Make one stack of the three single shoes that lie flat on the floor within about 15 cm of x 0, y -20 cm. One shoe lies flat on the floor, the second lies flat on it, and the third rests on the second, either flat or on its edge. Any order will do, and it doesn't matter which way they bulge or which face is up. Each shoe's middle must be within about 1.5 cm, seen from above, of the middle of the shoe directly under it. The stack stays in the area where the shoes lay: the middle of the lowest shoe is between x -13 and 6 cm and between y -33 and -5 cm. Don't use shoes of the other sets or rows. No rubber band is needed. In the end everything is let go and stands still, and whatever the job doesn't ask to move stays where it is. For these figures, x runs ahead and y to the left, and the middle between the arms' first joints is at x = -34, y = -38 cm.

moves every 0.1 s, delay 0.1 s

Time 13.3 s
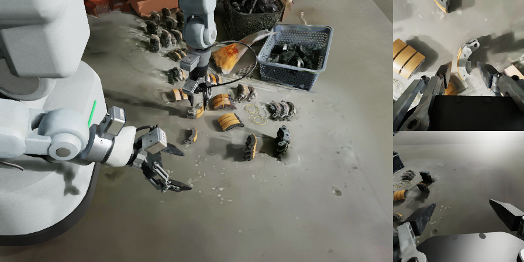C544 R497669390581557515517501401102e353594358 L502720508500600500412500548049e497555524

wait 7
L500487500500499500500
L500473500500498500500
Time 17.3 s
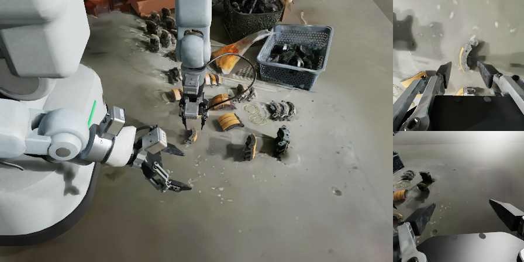C544 R497669390581557515517501401102e353594358 L498718477500600500400500509050e498561517

L500517502
L499513499
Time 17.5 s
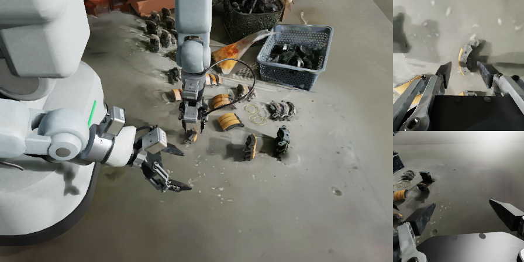C544 R497669390581557515517501401102e353594358 L498722477500600500401500511050e498564515

L499507500500501500460e497509504
L499503499500501500460e497505505
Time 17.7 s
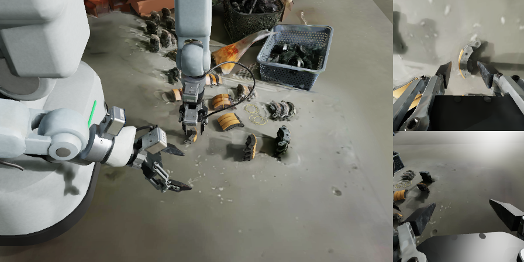C544 R497669390581557515517501401102e353594358 L498724477500600501401500511045e498566515

L498501499500499500468
L499500498500500500482
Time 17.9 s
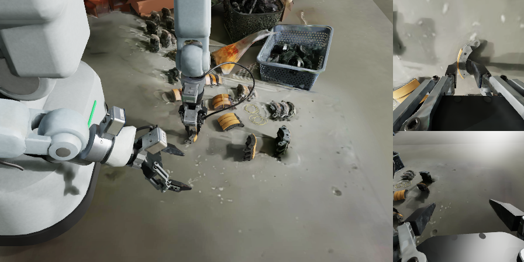C544 R497669390581557515517501401102e353594358 L498725477500600501401500512027e497567516

L500500498499500500481
L500500498499500500481
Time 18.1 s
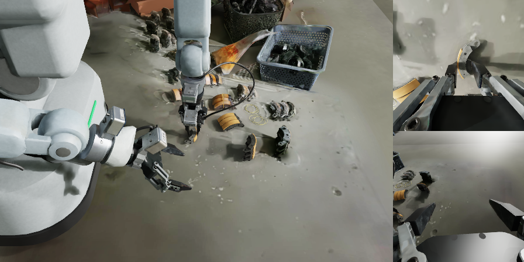C544 R497669390581557515517501401102e353594358 L498724477500600501401500512027e497567516

L500489498
L499478498
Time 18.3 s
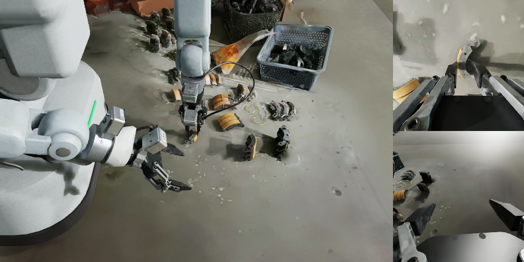C544 R497669390581557515517501401102e353594358 L497724477500600500401500512027e497566516

L501467504500504500490
L501461510500509500490
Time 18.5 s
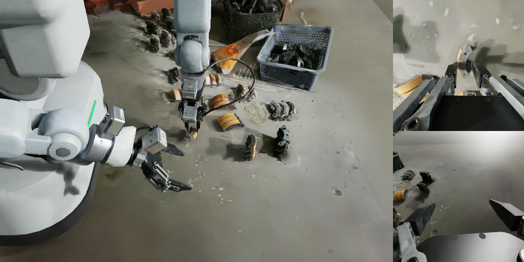C544 R497669390581557515517501401102e353594358 L497719477500600500401500513027e498562518

L501470524500511500490
L499481533500511500490
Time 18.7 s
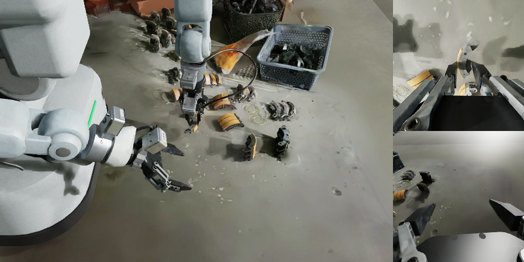C544 R497669390581557515517501401102e353594358 L498712479500600500402501520027e498555520

L498489536501509501490
L499494535501510501490
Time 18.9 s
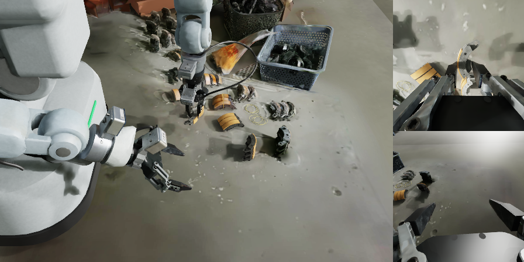C544 R497669390581557515517501401102e353594358 L498709486500600500404500527027e498550522

L501498535501510500490
L500500536501508500490e494494516
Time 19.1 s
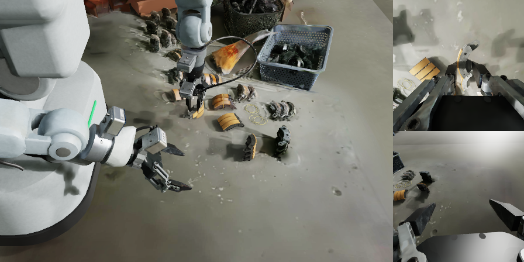C544 R497669390581557515517501401102e353594358 L498708491500600499406500534027e498548524

L499500523501505500490e495497514
L500500518501504500490
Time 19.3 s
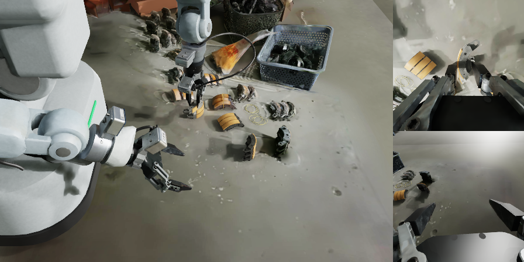C544 R497669390581557515517501401102e353594358 L498708498500600500408500539027e497547526

L501500516500505500490
L500500519500504500490
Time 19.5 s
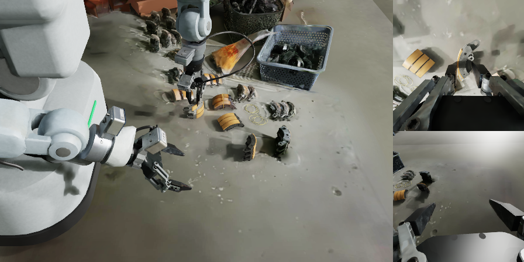C544 R497669390581557515517501401102e353594358 L498708500500600500409500542027e496546527

L501500517501503500490
L501499513501503500490
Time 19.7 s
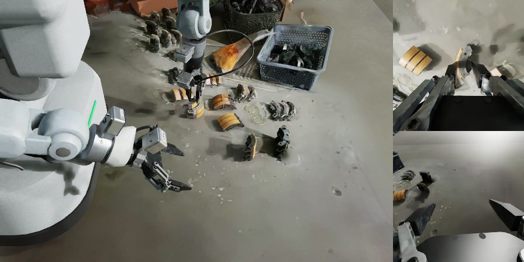C544 R497669390581557515517501401102e353594358 L498709503500600500411500545027e496546528

L502499511
L501500510500502500490
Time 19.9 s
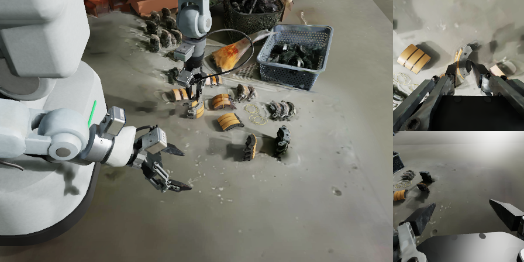C544 R497669390581557515517501401102e353594358 L498708505500600500412500547027e496545528

L501500510
L501500511500502500490
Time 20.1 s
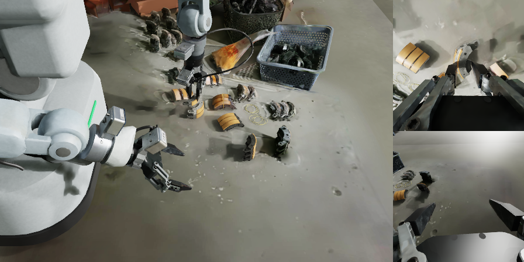C544 R497669390581557515517501401102e353594358 L498709507500600500412500548027e496545529

L501499509
L501499506
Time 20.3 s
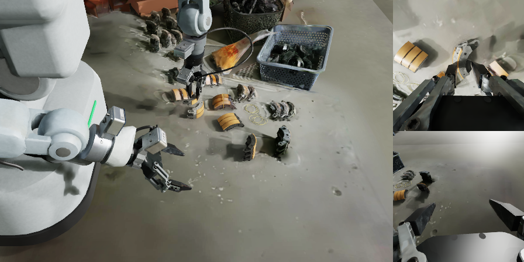C544 R497669390581557515517501401102e353594358 L498709508500600500413500549027e496545529

L501499502
hold
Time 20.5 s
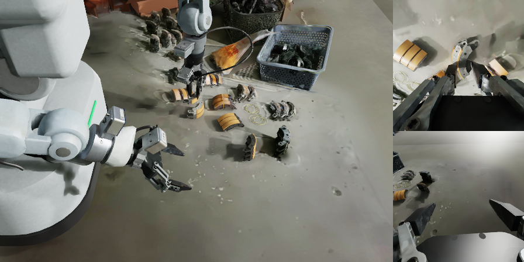C544 R497669390581557515517501401102e353594358 L498709509500600500413500549027e495545529

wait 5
L504505499
L508508498500498500490
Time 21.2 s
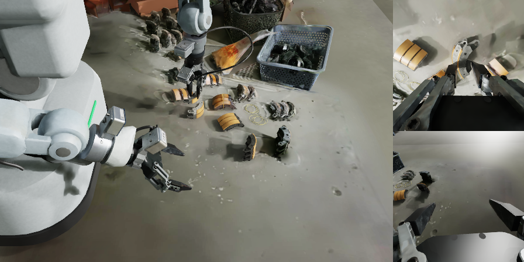C544 R497669390581557515517501401102e353594358 L499709509500600500413500549027e495545529

L509509497
L508507495500498500490
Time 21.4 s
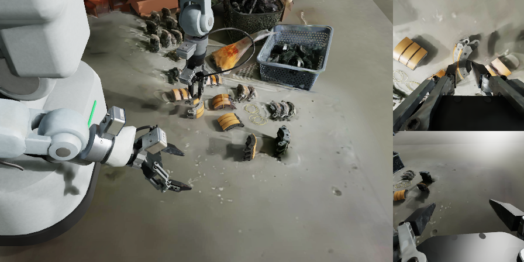C544 R497669390581557515517501401102e353594358 L500710509500600500412500548027e496546529

L505507496
L503507497
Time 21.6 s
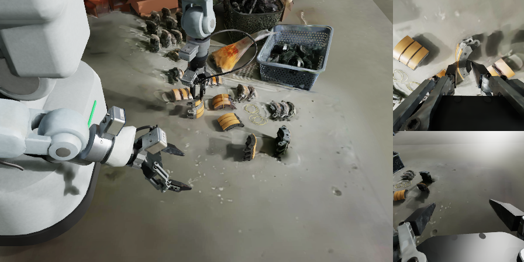C544 R497669390581557515517501401102e353594358 L501711509500600501412500547027e496548528

L501508498
L501508497
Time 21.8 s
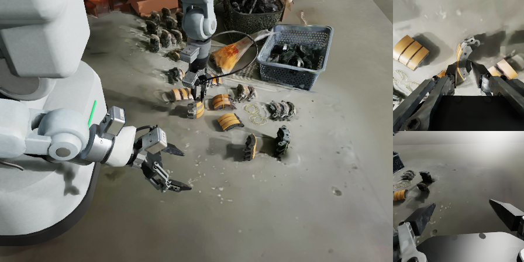C544 R497669390581557515517501401102e353594358 L502713509500600501412500547027e496549528

L501506497500499500490
L501503497500499500524
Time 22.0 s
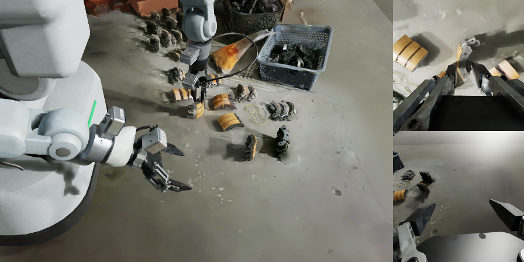C544 R497669390581557515517501401102e353594358 L502714509500600501412500547027e496550528

L500501498500499500524
L500501498500499500520
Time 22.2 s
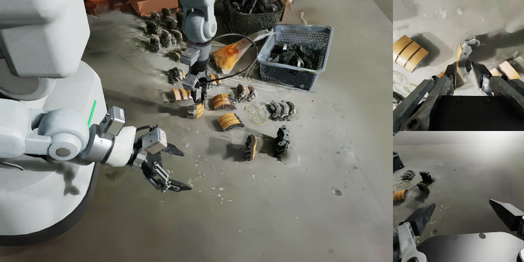C544 R497669390581557515517501401102e353594358 L502715509500600501411500546037e496551527

L500501499500500500506
hold
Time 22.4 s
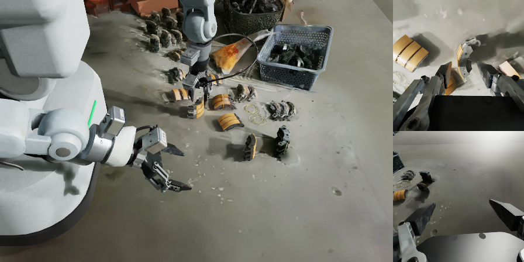C544 R497669390581557515517501401102e353594358 L502715508500600501411500546049e496551527

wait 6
L500485500
L500470500
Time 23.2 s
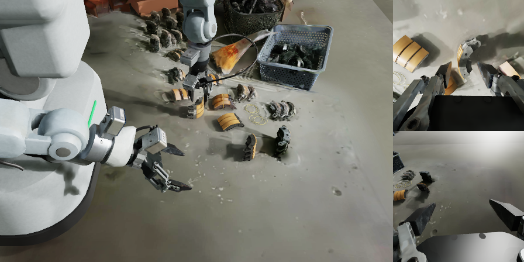C544 R497669390581557515517501401102e353594358 L502714508500600501411500546050e496550527

L501459501
L499456501
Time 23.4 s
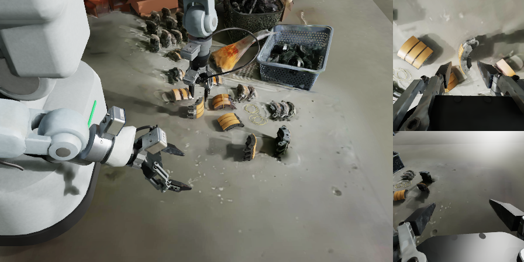C544 R497669390581557515517501401102e353594358 L503707508500600500411500546050e496544529

L498472501e493476512
L498490501e495492509
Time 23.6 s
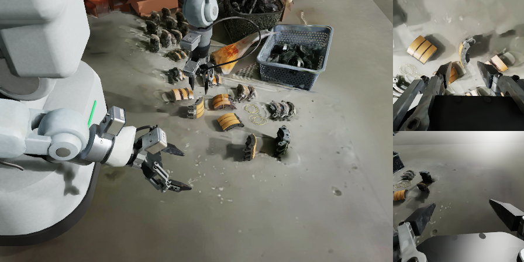C544 R497669390581557515517501401102e353594358 L503700508500600501411500546050e495538530

L497499500
hold
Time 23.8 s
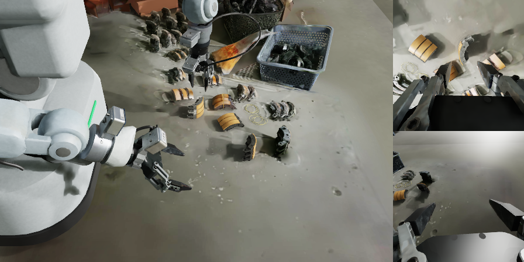C544 R497669390581557515517501401102e353594358 L503699508500600501411500546050e494536532

hold
hold
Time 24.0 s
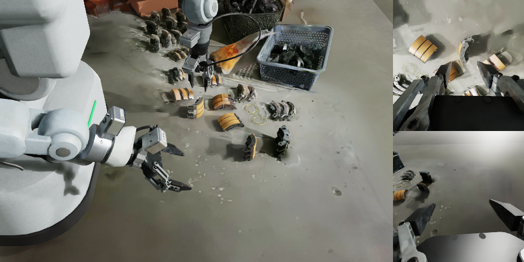C544 R497669390581557515517501401102e353594358 L502699508500600501411500546050e494536532

hold
hold
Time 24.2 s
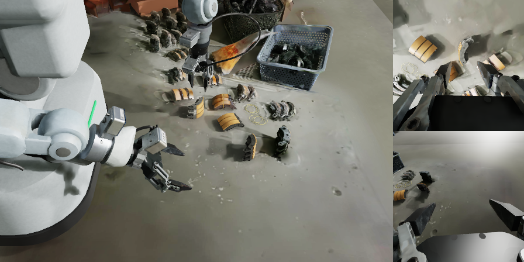C544 R497669390581557515517501401102e353594358 L502699508500600501411500546050e494536532

hold
hold
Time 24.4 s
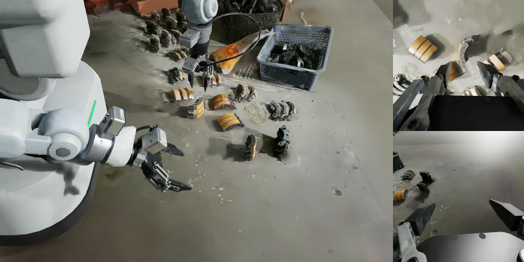C544 R497669390581557515517501401102e353594358 L502698508500600501411500546050e494536532

hold
hold
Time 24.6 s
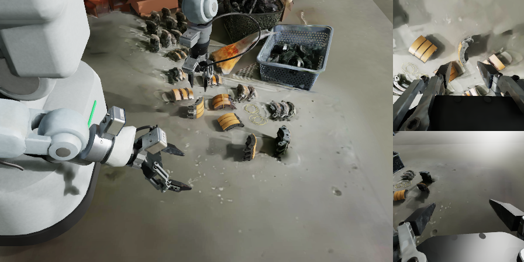C544 R497669390581557515517501401102e353594358 L502698508500600501411500546050e494536532

hold
hold
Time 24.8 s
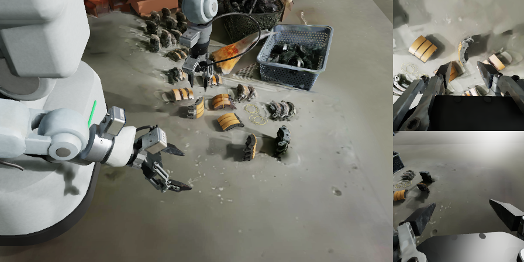C544 R497669390581557515517501401102e353594358 L502698508500600501411500546050e494536532

hold
hold
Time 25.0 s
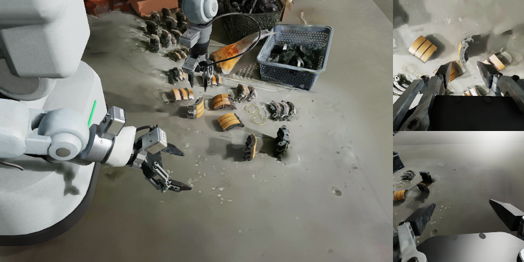C544 R497669390581557515517501401102e353594358 L502698508500600501411500546050e494536532

done
